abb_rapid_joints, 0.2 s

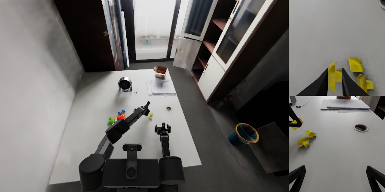R joints 5 5 -1 -106 -5 1 32, 437 -235 61, 93 0 -36, 1 -100 2, 99. L joints 52 3 -57 50 41 6 -49, 603 -100 51, 49 -38 -78, -61 -79 0, 20. Camera -98 -53 1158, 63 -1 -77, -1 -100 1
T_ROB_R: MoveAbsJ [5.0,5.5,-1.5,-105.7,-4.6,0.9,31.8], vmax, fine, tool0;
T_ROB_R: g_MoveTo 99.4;
T_ROB_L: MoveAbsJ [52.1,3.0,-57.4,50.0,40.8,5.5,-49.0], vmax, fine, tool0;
T_ROB_L: g_MoveTo 20.1;

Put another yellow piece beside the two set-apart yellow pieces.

T_ROB_L: MoveAbsJ [52.1,4.5,-57.7,46.8,40.3,5.7,-47.5], vmax, fine, tool0;
T_ROB_L: g_MoveTo 15.3;
